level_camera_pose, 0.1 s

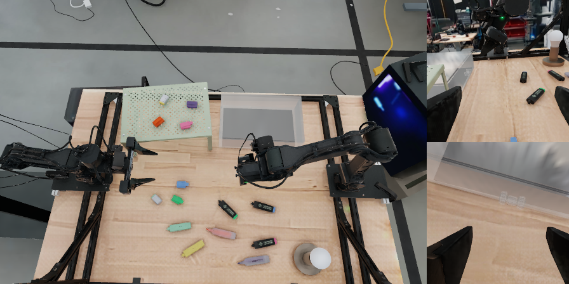R 163 898 344, -2 82 57, 98 -9 17, 63. L -202 849 289, 100 7 -3, -4 6 -100, 80. Camera 1032, -1 91 40, 100 1 0
R541725336498582557598491517063 L450712322600507497496506400080

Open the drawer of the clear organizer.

R543730341503588548600497499062
